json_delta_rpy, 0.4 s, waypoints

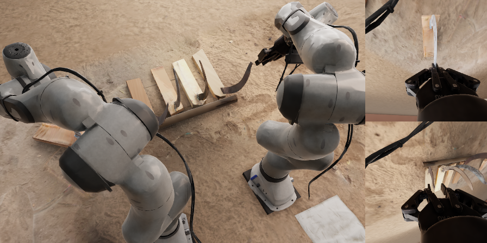R 407 -409 303, 32 34 -88, 4 93 38, 38. L 576 535 320, 23 25 -94, -72 69 0, 4. Camera -182 255 1132, 47 -22 -86, -42 -91 0

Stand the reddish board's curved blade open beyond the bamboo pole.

{"right": {"position": {"x": 0.0, "y": 0.0, "z": 0.1}, "grip": 0.43}, "left": {"position": {"x": 35.9, "y": 16.8, "z": 95.9}, "rotation": {"roll": -0.1, "pitch": -0.6, "yaw": -2.3}, "grip": 0.00}}
